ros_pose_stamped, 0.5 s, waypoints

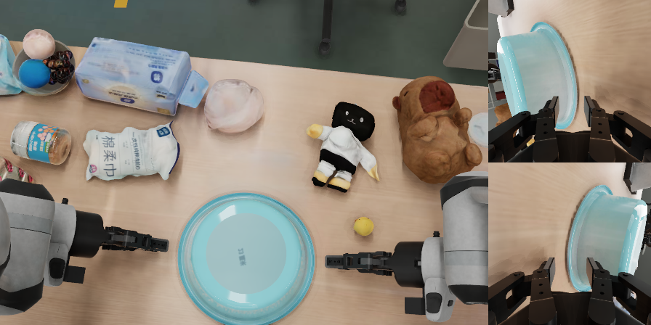R 263 -126 41, -7 81 -58, -12 57 81, 39. L 235 208 44, 9 -81 -58, 1 58 -81, 32. Camera 142 27 1020, 27 5 -96, 18 -98 0
right_pose: {position: {x: 0.2627, y: -0.1258, z: 0.0409}, orientation: {x: 0.069, y: -0.886, z: -0.459, w: 0.003}}
right_gripper: {position: 0.0388}
left_pose: {position: {x: 0.2349, y: 0.2076, z: 0.0443}, orientation: {x: -0.016, y: 0.888, z: -0.458, w: 0.040}}
left_gripper: {position: 0.0320}

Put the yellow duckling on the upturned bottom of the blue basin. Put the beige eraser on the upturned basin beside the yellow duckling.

right_pose: {position: {x: 0.2831, y: -0.1364, z: 0.0776}, orientation: {x: 0.283, y: -0.885, z: -0.360, w: -0.084}}
right_gripper: {position: 0.0467}
left_pose: {position: {x: 0.2545, y: 0.2452, z: 0.0901}, orientation: {x: 0.211, y: 0.903, z: -0.357, w: 0.116}}
left_gripper: {position: 0.0316}
